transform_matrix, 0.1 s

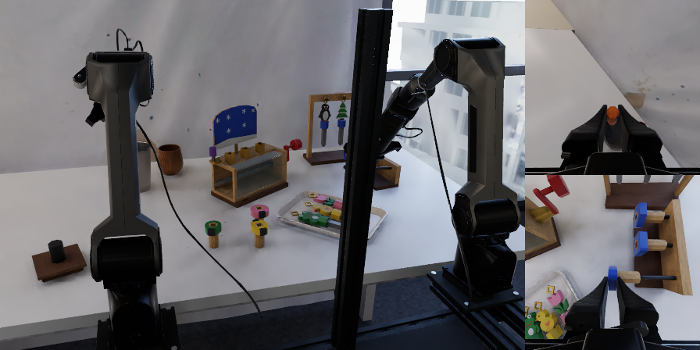R 445 -274 82, 49 17 -86, 15 -98 -11, 14. L 559 375 230, 70 38 -60, 68 -62 40, 18. Camera -578 232 528, 90 -20 -40, -22 -98 0
right matrix: 0.861 0.148 0.486 0.445 0.076 -0.983 0.166 -0.274 0.503 -0.106 -0.858 0.082; gripper: 0.014
left matrix: 0.223 0.676 0.703 0.559 0.689 -0.619 0.377 0.375 0.690 0.400 -0.603 0.230; gripper: 0.018

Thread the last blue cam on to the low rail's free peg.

right matrix: 0.861 0.148 0.486 0.445 0.076 -0.983 0.165 -0.276 0.503 -0.105 -0.858 0.082; gripper: 0.000
left matrix: 0.234 0.678 0.696 0.557 0.691 -0.620 0.372 0.374 0.684 0.394 -0.614 0.215; gripper: 0.000
